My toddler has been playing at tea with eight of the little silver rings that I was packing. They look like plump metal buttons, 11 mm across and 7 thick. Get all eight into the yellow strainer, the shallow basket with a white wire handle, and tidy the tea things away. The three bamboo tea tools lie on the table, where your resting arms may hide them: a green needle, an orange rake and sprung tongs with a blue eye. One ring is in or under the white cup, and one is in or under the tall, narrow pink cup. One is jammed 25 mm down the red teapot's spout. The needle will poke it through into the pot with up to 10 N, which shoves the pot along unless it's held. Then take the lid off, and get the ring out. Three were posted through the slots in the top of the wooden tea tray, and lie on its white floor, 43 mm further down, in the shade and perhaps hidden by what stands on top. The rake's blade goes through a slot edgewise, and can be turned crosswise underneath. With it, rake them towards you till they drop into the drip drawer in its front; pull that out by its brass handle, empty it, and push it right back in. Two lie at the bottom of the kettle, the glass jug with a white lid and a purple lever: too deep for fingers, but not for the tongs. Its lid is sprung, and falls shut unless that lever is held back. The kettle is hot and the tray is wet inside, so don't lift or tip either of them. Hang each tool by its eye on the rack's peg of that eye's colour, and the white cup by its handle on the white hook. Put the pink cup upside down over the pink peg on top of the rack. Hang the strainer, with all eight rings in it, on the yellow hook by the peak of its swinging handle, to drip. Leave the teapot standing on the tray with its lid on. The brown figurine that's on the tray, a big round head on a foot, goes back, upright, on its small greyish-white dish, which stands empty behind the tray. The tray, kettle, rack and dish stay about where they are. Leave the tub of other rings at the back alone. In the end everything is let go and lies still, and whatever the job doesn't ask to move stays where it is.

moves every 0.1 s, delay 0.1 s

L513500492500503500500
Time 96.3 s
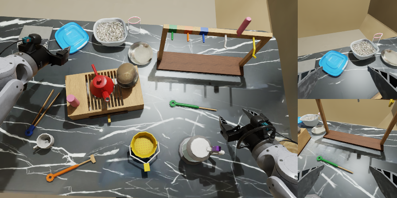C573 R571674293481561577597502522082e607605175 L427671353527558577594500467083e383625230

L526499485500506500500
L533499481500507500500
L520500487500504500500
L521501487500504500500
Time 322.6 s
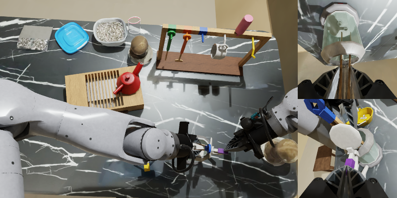C573 R564680262435567464507552585000e608581233 L547682265574567499511489599019e427612278

L500502499
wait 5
L501503501499500502500
L501506503499500503500
L501504504
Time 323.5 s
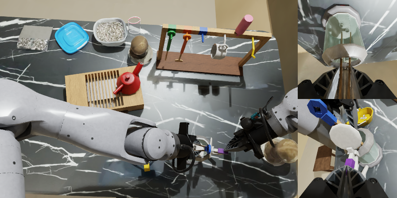C573 R564680262435567464507552585000e608581233 L547684265573569498512490599019e427612278

L500503502
L500504501
L500506500
L500506500
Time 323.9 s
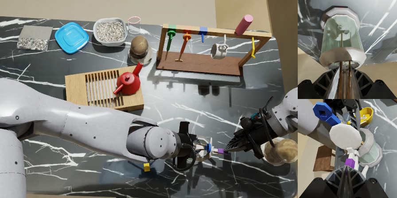C573 R564680262435567464507552585000e608581233 L548685265572569498512490599019e428612278

L500503500499500500493
L500502500499500501493
L499501501500500501495
hold
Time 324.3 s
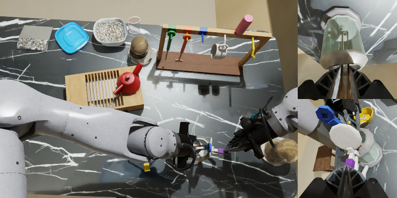C573 R564680262435567464507552585000e608581233 L548686265572569498512491599015e429613278

L499501501
hold
L499501501500500500507
hold
L499501501
L499501501
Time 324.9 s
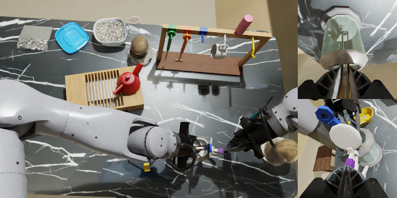C573 R564680262435567464507552585000e608581233 L548686265572569497512491599015e429612278

L499501501
L499501501
L499501501
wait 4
L499484499
L499467498
L503454496
L503453496
L502454495
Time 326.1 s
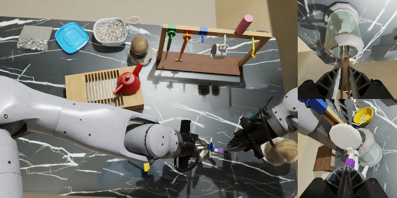C573 R564680262435567464507552585000e608581233 L547675264571570497511492599015e426608278

L502454496
L502456495
L502457496
L500471497
